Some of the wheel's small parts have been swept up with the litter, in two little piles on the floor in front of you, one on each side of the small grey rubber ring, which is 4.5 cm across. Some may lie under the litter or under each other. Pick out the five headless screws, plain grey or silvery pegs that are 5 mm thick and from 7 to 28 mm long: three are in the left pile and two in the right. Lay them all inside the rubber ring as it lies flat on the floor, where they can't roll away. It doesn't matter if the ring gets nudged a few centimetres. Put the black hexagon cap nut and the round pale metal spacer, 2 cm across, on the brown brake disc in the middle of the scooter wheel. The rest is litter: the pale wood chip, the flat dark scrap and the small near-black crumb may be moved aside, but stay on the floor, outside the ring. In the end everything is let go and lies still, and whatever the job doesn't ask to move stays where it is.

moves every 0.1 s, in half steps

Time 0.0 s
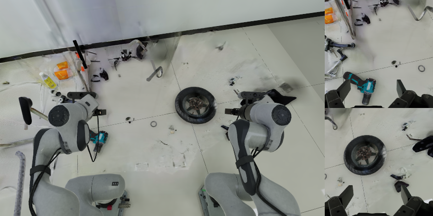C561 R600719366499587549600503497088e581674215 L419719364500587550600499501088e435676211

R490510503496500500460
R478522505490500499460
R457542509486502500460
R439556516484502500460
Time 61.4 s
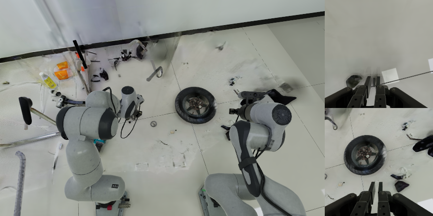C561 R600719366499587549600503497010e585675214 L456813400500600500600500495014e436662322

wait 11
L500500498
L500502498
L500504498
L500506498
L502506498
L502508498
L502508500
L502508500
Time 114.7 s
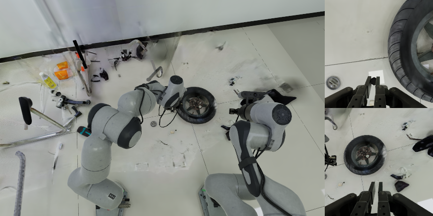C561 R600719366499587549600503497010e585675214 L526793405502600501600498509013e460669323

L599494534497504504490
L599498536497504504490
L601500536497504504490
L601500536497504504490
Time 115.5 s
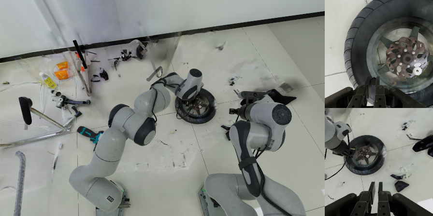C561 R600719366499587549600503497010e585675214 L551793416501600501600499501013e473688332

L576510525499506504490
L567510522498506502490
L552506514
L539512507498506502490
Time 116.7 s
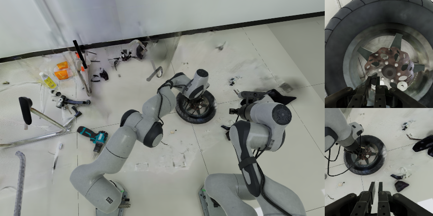C561 R600719366499587549600503497010e585675214 L561801422501600500600499494013e481707336

L512500486498506502490
L512498486
L512498486
L512496486
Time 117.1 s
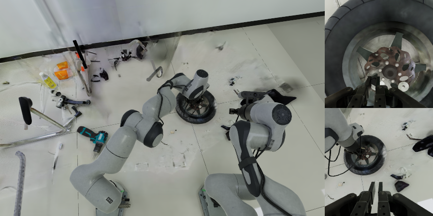C561 R600719366499587549600503497010e585675214 L561802422501600500600499493013e481707336

L512494486
L513494488
L513494488
L513494488
L513494488
L513494488
L513494488
L509496489
L505498493
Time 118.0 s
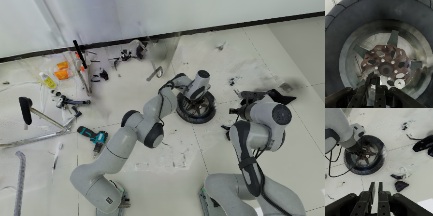C561 R600719366499587549600503497010e585675214 L563802421501600500600499491013e481708336

hold
hold
hold
L496498499
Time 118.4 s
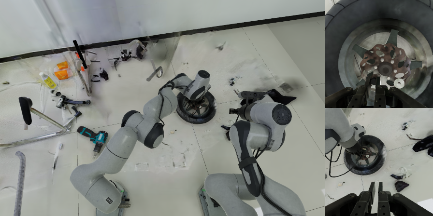C561 R600719366499587549600503497010e585675214 L563802420501600500600499491013e482708336

hold
hold
hold
hold
L498498500500500502514
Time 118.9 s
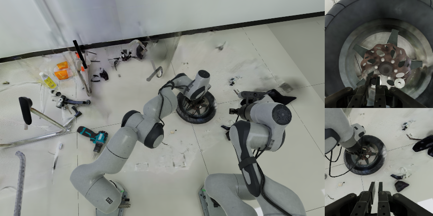C561 R600719366499587549600503497010e585675214 L563802420500600500600500492013e482708336

L500498500500500502510
L500498500500500500510
hold
hold
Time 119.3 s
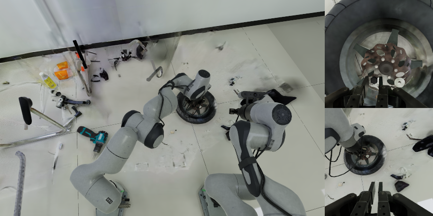C561 R600719366499587549600503497010e585675214 L563801420500600499600500492023e482708336

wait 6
L502490500
L502480500
L500456498
L497434494
L485412478
L473396461
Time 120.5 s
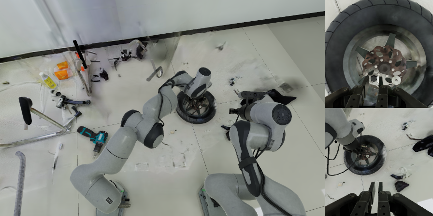C561 R600719366499587549600503497010e585675214 L563794422501600502600499491023e481705335

L459402443
L447412428
L443430427494498503500
L447444430494496501500
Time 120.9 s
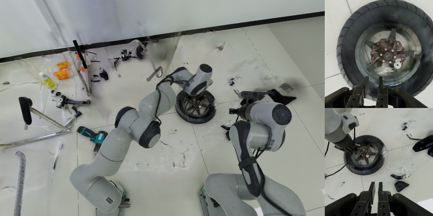C561 R600719366499587549600503497010e585675214 L559782416499600502599501490023e477691331

L458462441496496499500
L468472450496494497500
L479484460496494497500
L488490469498494496500
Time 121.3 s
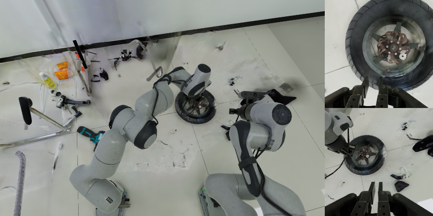C561 R600719366499587549600503497010e585675214 L555778412498600501599502489023e474684328

L493494477498494496500
L497494478497494494500
L498494480497494494500
L498492482497494494500
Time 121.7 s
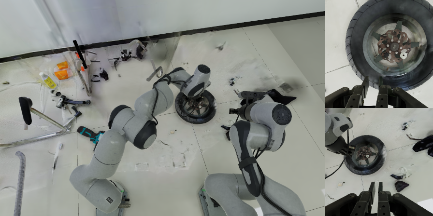C561 R600719366499587549600503497010e585675214 L554779411498600501599502489023e474683328

L498490482497494494500
L500490482497494494500
L500488480497494494500
L500490480497494494500
L500490480498494496500
L500490480498494496500
L500490480498494496500
L500490480498494496500
L500490480498494496500
L498490482498496496500
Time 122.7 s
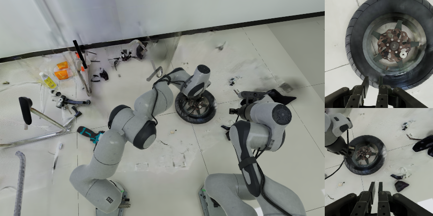C561 R600719366499587549600503497010e585675214 L555779410498600501600502491023e473682327

L496492486
L497494492
hold
hold
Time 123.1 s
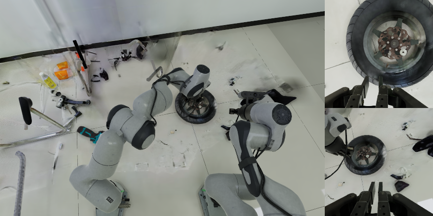C561 R600719366499587549600503497010e585675214 L554777409499600500600501491023e472680327

hold
hold
hold
hold
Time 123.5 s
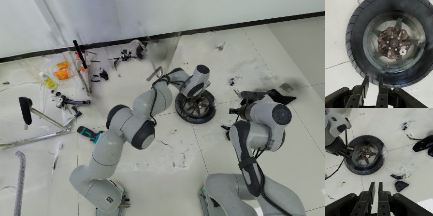C561 R600719366499587549600503497010e585675214 L554778409499600500600501491023e472680327

hold
hold
hold
hold
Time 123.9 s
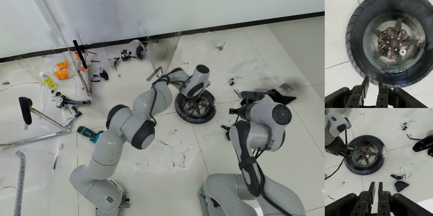C561 R600719366499587549600503497010e585675214 L554778409500600500600500491023e472680327

hold
hold
hold
hold
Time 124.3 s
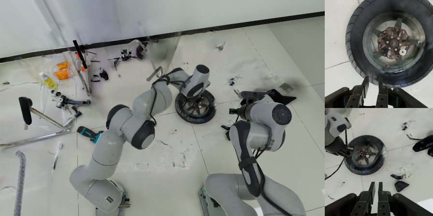C561 R600719366499587549600503497010e585675214 L554778409500600500600500491023e472680327

hold
hold
hold
hold
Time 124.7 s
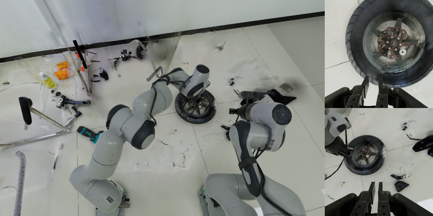C561 R600719366499587549600503497010e585675214 L554778409500600500600500491023e472680327

done
